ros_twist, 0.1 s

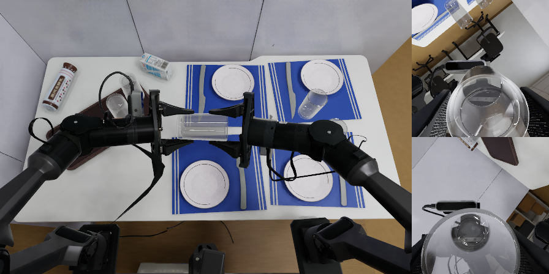R 236 -28 303, 29 91 -30, -77 3 -64, 63. L 240 36 303, 18 -94 -29, 79 -4 62, 59. Camera -1 1 863, 36 -1 -93, -2 -100 0

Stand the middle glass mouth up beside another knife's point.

right_twist: {linear: {x: 0.000, y: 0.000, z: 0.000}, angular: {x: 0.00, y: 0.00, z: 0.00}}
right_gripper: {position: 0.022}
left_twist: {linear: {x: 0.000, y: 0.000, z: 0.000}, angular: {x: 0.00, y: 0.00, z: 0.00}}
left_gripper: {position: 0.018}
